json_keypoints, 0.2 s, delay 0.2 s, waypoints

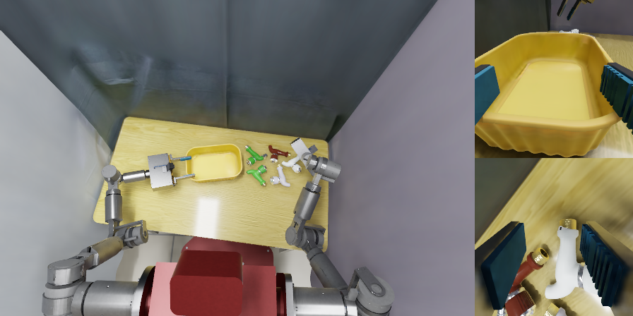R 547 -318 88, 50 -14 -86, -73 -60 -33, 39. L 472 161 73, 27 -95 -13, -96 -28 0, 74. Camera 76 -43 1124, 39 0 -92, 3 -100 1
{"right": {"points": [487.2, -301.7, 190.9, 568.6, -300.6, 97.9, 525.2, -336.3, 78.6]}, "left": {"points": [439.1, 275.7, 89.0, 426.7, 148.4, 73.4, 517.0, 174.3, 73.0]}}

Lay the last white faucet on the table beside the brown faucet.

{"right": {"points": [473.6, -289.9, 241.0, 555.2, -289.3, 148.1, 511.8, -325.3, 128.9]}, "left": {"points": [439.1, 276.9, 88.3, 425.6, 150.3, 68.2, 516.2, 175.5, 68.9]}}
